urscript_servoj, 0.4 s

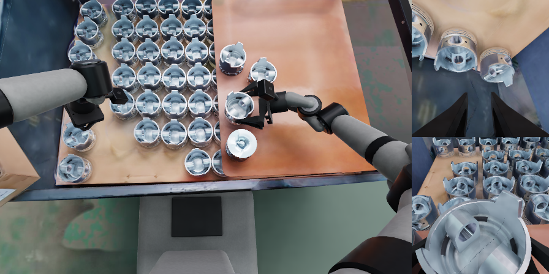R joints -44 49 -75 -67 49 -36 -59, 410 -135 149, 0 93 -38, 100 -2 -5, 80. L joints -81 35 -102 -84 33 70 -49, 358 295 180, -28 37 -89, -85 -52 6, 24. Camera 168 -23 810, 23 -2 -97, -2 -100 2
servoj([-0.7609, 0.8582, -1.3151, -1.1651, 0.8586, -0.6330, -1.0379]) # right
rq_move(27) # right
servoj([-1.4145, 0.6104, -1.7768, -1.4747, 0.5763, 1.2195, -0.8532]) # left
rq_move(187) # left

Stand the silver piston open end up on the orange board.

servoj([-0.6992, 0.8001, -1.2781, -1.0774, 0.8289, -0.6673, -1.0423]) # right
rq_move(63) # right
servoj([-1.2282, 0.7007, -1.7680, -1.3993, 0.5596, 1.1236, -0.7008]) # left
rq_move(183) # left
